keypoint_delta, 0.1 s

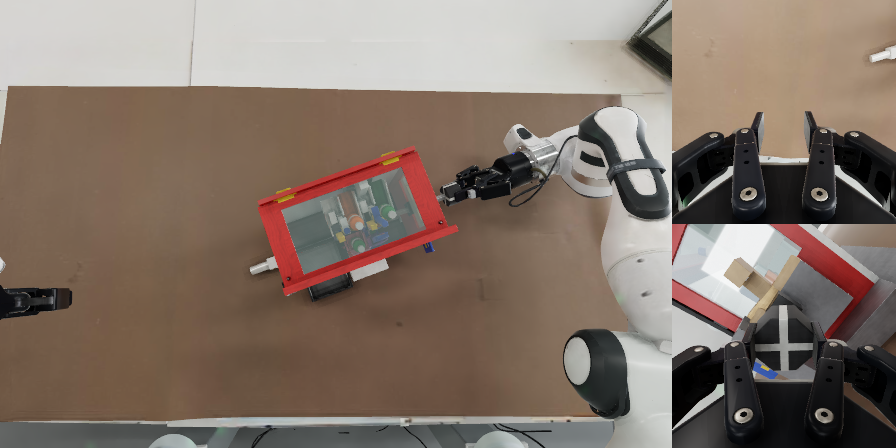R 270 776 183, -94 2 -35, -18 83 52, 45. L -399 546 -31, -1 100 0, 100 1 7, 40. Camera 890, 2 99 14, 100 -2 0

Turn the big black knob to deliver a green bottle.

R493499497492536523507468481 L500500500
